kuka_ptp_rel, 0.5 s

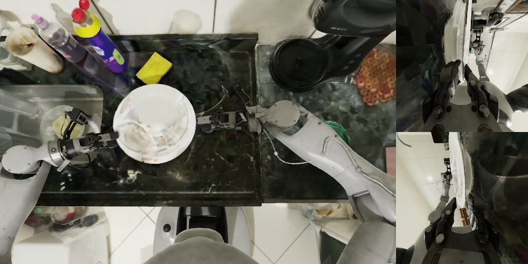R joints -10 -45 -1 -86 67 -4 45, 435 8 219, 1 97 -22, 0 -22 -97, 27. L joints 88 -20 -82 -93 -59 -9 -63, 388 281 222, 34 -92 -22, 8 -21 98, 7. Camera 294 0 857, 17 3 -99, 1 -100 -3

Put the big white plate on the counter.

R: PTP_REL {A1 -0.40, A2 -3.18, A3 -0.25, A4 0.76, A5 -0.33, A6 0.49, A7 -2.32}
R: GRIP(23.9)
L: GRIP(0.0)
